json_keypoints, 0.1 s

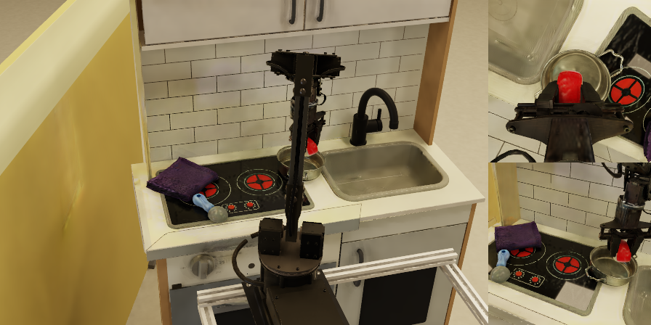R 340 -131 67, 0 0 -100, -53 85 0, 28. Camera -769 246 784, 82 -18 -55, -22 -98 0
{"arm": {"points": [340.3, -130.6, 187.3, 352.9, -151.4, 67.3, 327.5, -110.4, 67.2]}}

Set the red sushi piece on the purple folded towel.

{"arm": {"points": [338.7, -118.4, 189.8, 350.5, -138.0, 69.8, 326.6, -99.2, 69.8]}}
